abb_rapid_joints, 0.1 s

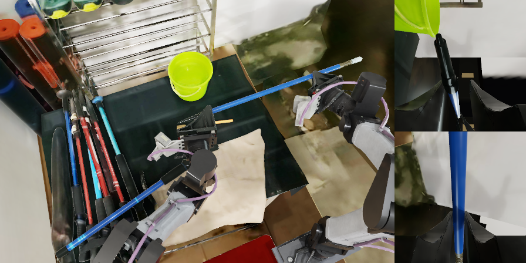R joints -36 90 47 14 -42 -106, 409 -498 157, 92 16 -36, 36 -1 93, 14. L joints -56 131 82 49 -41 -90, 420 -158 161, 97 -26 -1, 1 -1 100, 33. Camera 68 17 886, 39 -16 -91, -39 -92 0
T_ROB_R: MoveAbsJ [-36.0,90.0,47.4,14.0,-42.0,-106.4], vmax, fine, tool0;
T_ROB_R: g_MoveTo 14.0;
T_ROB_L: MoveAbsJ [-56.1,131.4,81.6,49.0,-41.1,-90.2], vmax, fine, tool0;
T_ROB_L: g_MoveTo 32.7;

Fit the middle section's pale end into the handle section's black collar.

T_ROB_R: MoveAbsJ [-35.9,90.1,47.6,13.9,-42.1,-105.8], vmax, fine, tool0;
T_ROB_R: g_MoveTo 0.0;
T_ROB_L: MoveAbsJ [-54.5,130.6,79.8,49.5,-40.0,-90.0], vmax, fine, tool0;
T_ROB_L: g_MoveTo 33.0;
